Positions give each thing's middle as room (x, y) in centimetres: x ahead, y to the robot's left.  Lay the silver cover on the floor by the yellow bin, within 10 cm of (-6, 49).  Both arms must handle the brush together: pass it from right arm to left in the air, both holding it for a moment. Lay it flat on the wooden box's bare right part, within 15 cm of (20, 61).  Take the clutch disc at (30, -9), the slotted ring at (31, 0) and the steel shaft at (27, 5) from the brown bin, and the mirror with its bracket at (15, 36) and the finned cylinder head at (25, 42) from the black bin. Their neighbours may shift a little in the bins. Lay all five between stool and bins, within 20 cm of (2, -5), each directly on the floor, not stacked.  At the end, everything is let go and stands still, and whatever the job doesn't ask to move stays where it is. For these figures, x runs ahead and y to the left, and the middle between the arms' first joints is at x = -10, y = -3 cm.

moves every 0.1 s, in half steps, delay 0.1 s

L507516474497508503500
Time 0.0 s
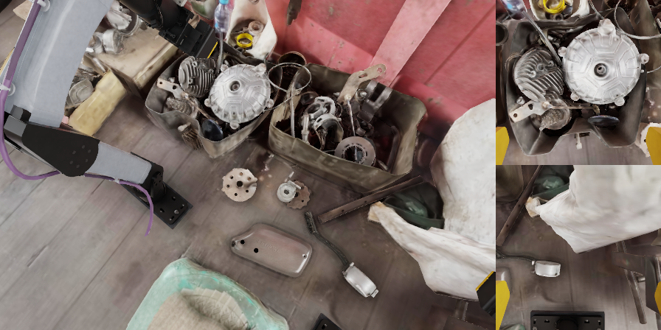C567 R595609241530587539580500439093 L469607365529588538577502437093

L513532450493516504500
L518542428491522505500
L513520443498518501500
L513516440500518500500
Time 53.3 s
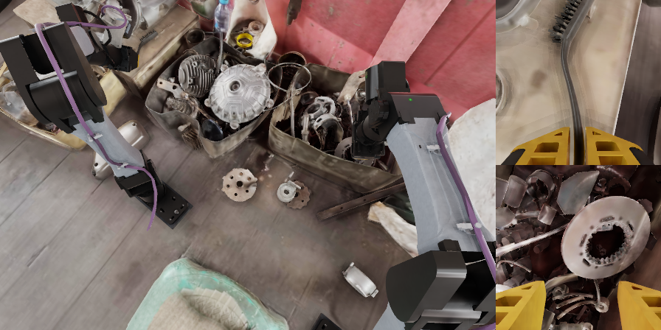C567 R566649328520593530495531405044 L413662402524576560595494469007

L500496531515508506495
R500496500 L502500527514508504495
R500496500 L503504523511508504495
R500496500 L504502520511508504495
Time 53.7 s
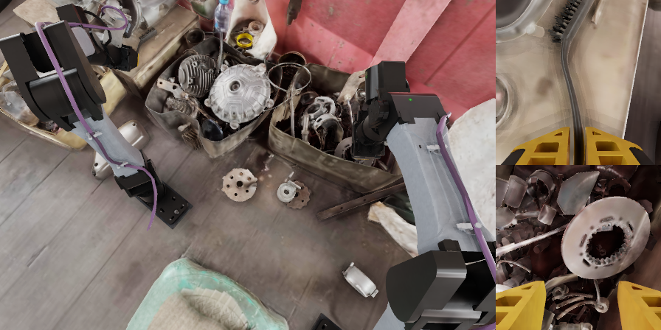C567 R566649328520593530495531405044 L412662404524575562595496468007

L506500516508508504495
R500496500 L506500513507508502529
L506500513507508502529
L506498513507508502521
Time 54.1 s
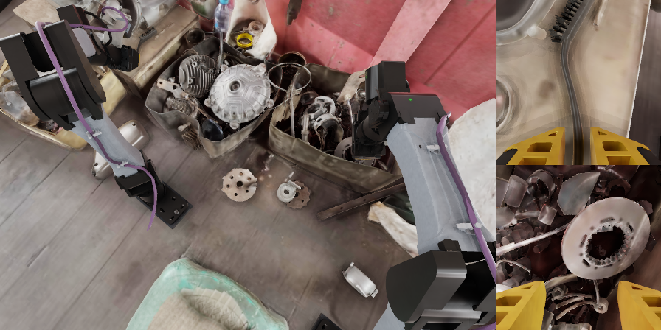C567 R566649328520593530496531405044 L412663405524575562595496468024

L504494515508508504500
L506492516508508504500
L506492516508508504500
L504492515508508504500
L506492516508508504500
L506492516508508504500
L506492516508508504500
L504492515508508504500
L506492516508508504500
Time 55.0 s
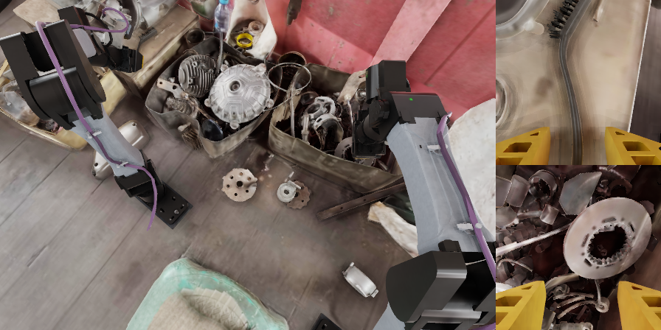C567 R566649328520593530496532405044 L412664404524575562595496468034

L504492515508508504500
L504492515508506504500
L504492515508506504500
L504492515507506502500
L504492515507506502500
L504492515507506502500
L504492515508506504500
R501518504500494500500 L502470509507506502500
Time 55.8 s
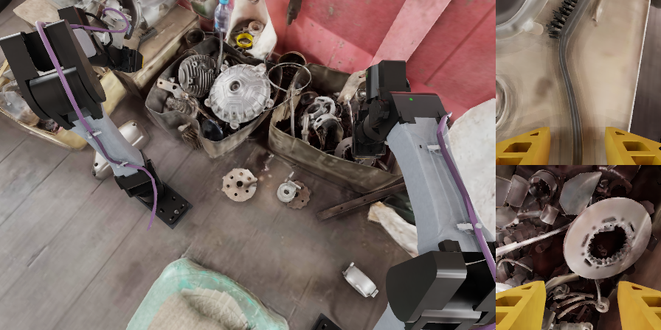C567 R566649328520593530496532405044 L412664404524575562595497468034

R503538510500488500500 L500450500507506502500
R506556516500488500500 L499430493507506502500
R508568519498490501500 L497410487508506501500
R505556519500492503500 L501412492511506501500
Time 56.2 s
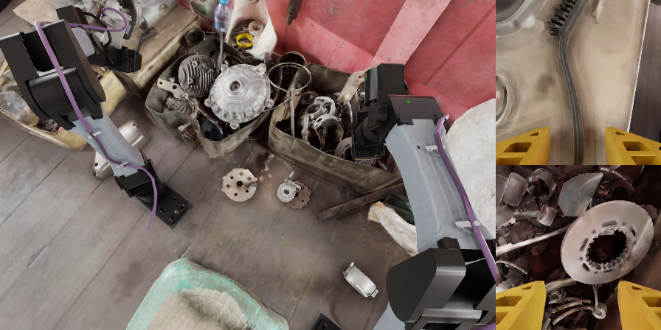C567 R567652329520593531500531405044 L411662403524576561595496468034

R502554519500494503500 L509412492511506501508
R500552516501496504500 L518424490508506501508
R500552516 L521428491507506499500
R500546510 L519436495508506501500
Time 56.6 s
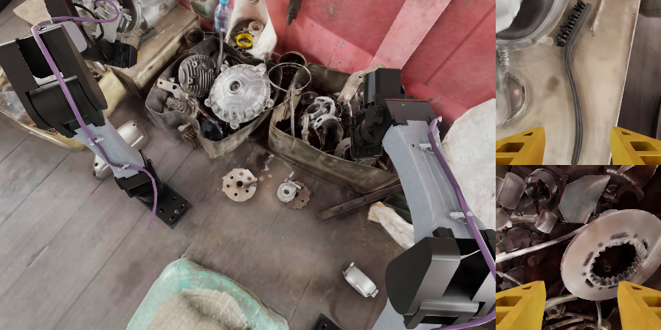C567 R568656331520593531501532405044 L411656402524575562595497468042

R499542508 L520438499508506501505
R498538507499496506500 L522442498508506501505
R498540507498496504500 L522440498508504501500
R498540504497498505500 L518440500508504501500
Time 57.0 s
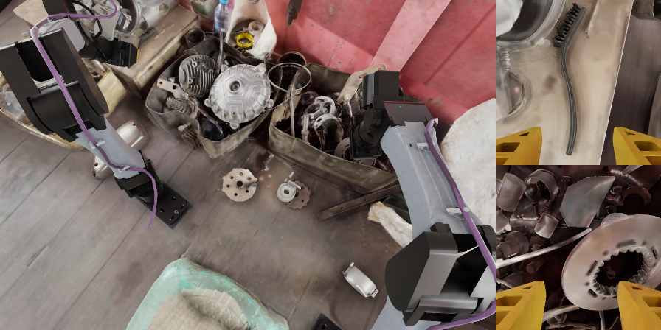C567 R569658332521592532502533406044 L412653400524575561595496468046

R498544504497498505500 L521440503510504502500
R498544504497498505500 L522442505510504502500
R498542504498498507500 L523446502508504501500
R497538503498498507500 L518448503508502501500
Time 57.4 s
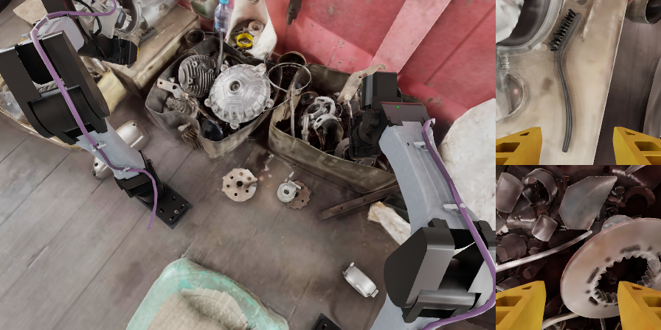C567 R569660333521593532502532405044 L413650400524575561594497467046

R496536501497498505500 L515448503508502501500
R494532499497498505500 L514450504508502501500
R494532499498498507500 L514452504508502501500
R494530499498498507500 L514452507510502502500
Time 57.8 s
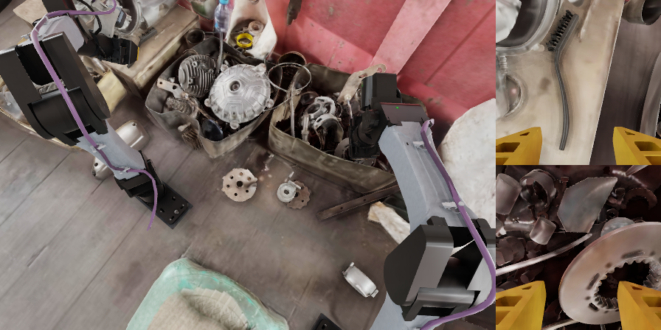C567 R569661333521593532502532405044 L413650399524575561594496467046

R494528499498496507500 L514452507510502502500
R494528499498498507500 L514452507510502502500
R494528499498498507500 L512452505510502502500
R492528499498498507500 L512454505510502502500
R492528499498498507500 L512454505510502502500
R493528498498498507500 L512454505510502502500
R493528498498498507500 L512454505510502502500
R493528498498498507500 L512454505510502502500
R492528499498498507500 L511458507508502501500
R492528499498498507500 L507474505
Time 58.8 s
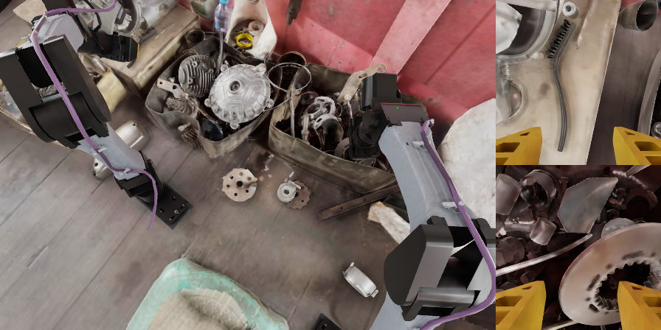C567 R570661333521593532502532405044 L414646400524574563594498466046

R494524499498498504500 L503494500
R494520502 L503506497
R494520499 L504506499
R494520499 L503504500
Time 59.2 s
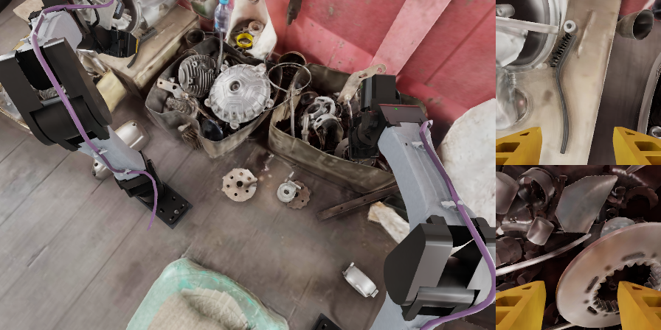C567 R569662333520593532502532405044 L414644400524573564594500466046

R494520499 L503504500
R494520499 L503504500
R494520499 L503504500
R494520499 L503504500
R494518499 L503504500
R494512499 L503504500
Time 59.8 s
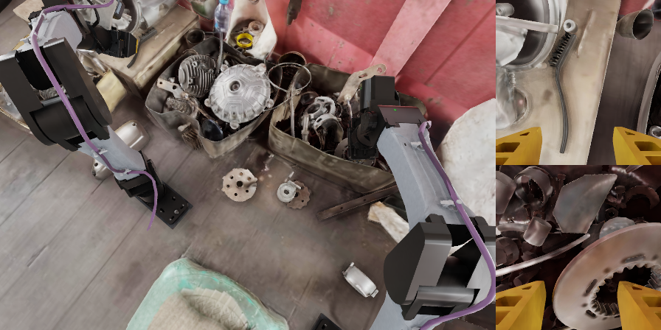C567 R569663333520593532502532405044 L414644400524573564594499466046

R496508498 L503504500
R497504497 L503504500
R499502496
R499502496
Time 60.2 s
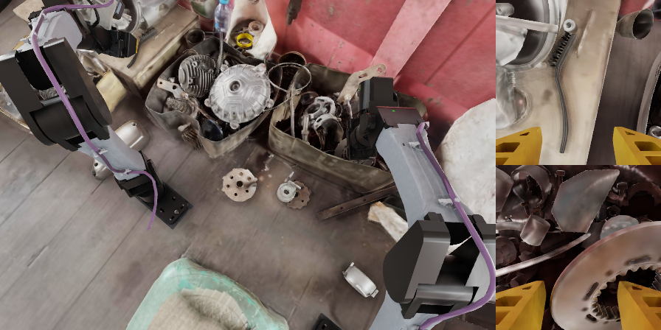C567 R569664334519593532502532405044 L415644400524573564594499466046

R499502496
R499502496
R499502496
R499502496
R499502496
R499502496
R499502496
R499502496498500501460
R499502496498500501460
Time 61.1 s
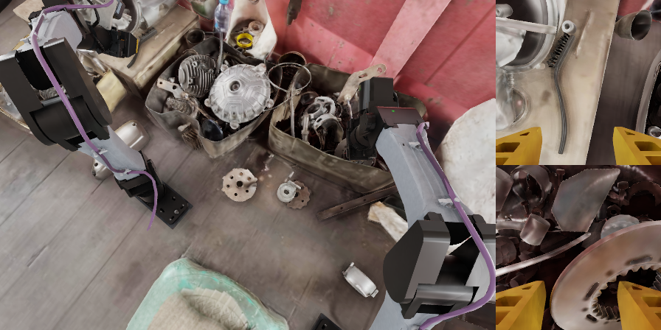C567 R568664334518593533502533406030 L415643400524573564594499466046

R502502493497500500470
R504502492496500501470
R504502492496500501470
R504502492
R502502493
R502502493
R502502493
R502502493
R502502493
R502502493
R502502493
R502502493
R502502493
R502502493
R502502493
R502502493
R502472490 L515494490494490502500
R501442489 L533488481485482504500
R501424486 L538486474481476505500
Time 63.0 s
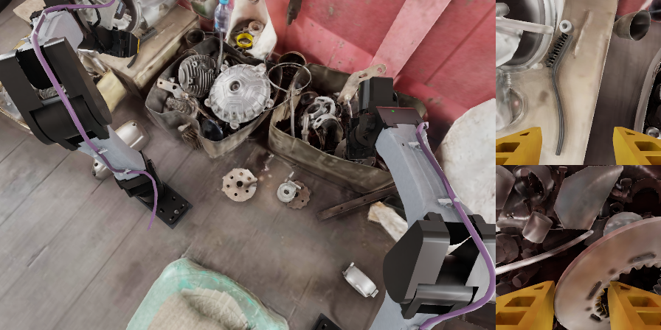C567 R568664334518593532502533405031 L417644400525574563594497466046

R501400486 L535476464481468508505
R501388486 L525470461480460511505
R501390486 L519470464482460512500
R495396468500498497490 L517472468482456510500
